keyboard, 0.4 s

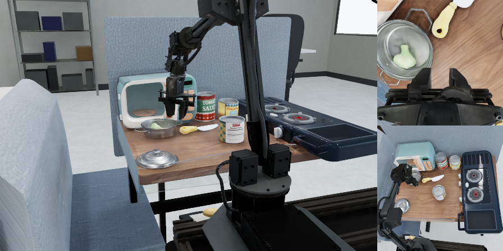R -31 219 792, -5 100 2, 92 6 -39, 27. Camera 290, 0 30 95, 100 0 0

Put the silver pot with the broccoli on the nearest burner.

> f8 w12 x2
